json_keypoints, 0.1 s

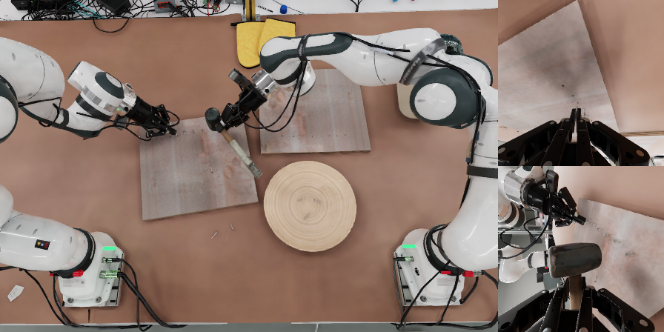R 377 109 128, -53 72 -44, 25 -36 -90, 25. L 413 295 50, -14 -59 -80, 97 -24 0, 6. Camera -97 -4 1034, 36 3 -93, -1 -100 -3
{"right": {"points": [441.4, 22.6, 180.6, 371.8, 117.3, 147.7, 383.2, 101.2, 107.6]}, "left": {"points": [430.3, 365.6, 145.3, 425.6, 291.8, 49.9, 400.2, 298.0, 49.9]}}

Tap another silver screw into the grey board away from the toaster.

{"right": {"points": [441.2, 22.4, 180.5, 374.7, 112.7, 136.7, 379.9, 105.3, 118.4]}, "left": {"points": [430.6, 366.5, 144.2, 422.8, 293.5, 48.8, 403.4, 298.2, 48.9]}}
